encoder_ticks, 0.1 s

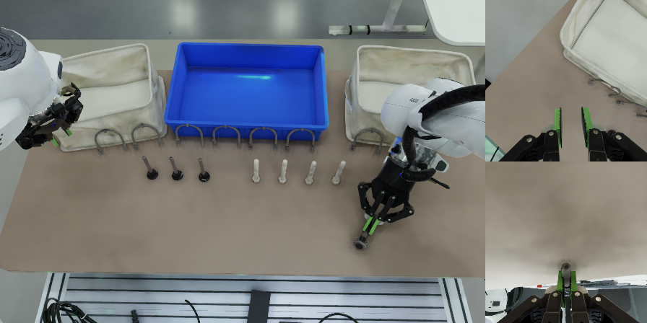R joints 58 5 -52 -138 28 100 22, 306 -267 18, -59 35 -73, -51 -86 0, 8. L joints -43 -36 31 -144 40 117 -78, 438 411 190, 26 26 -93, 71 -70 0, 27. Camera -1 0 853, 49 3 -87, 2 -100 -2
2708,2104,1453,481,2368,3185,2302,8,1562,1635,2398,410,2500,3377,1162,27

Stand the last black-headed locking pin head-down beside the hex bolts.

2721,2030,1462,472,2326,3202,2370,0,1562,1635,2398,410,2500,3377,1162,27
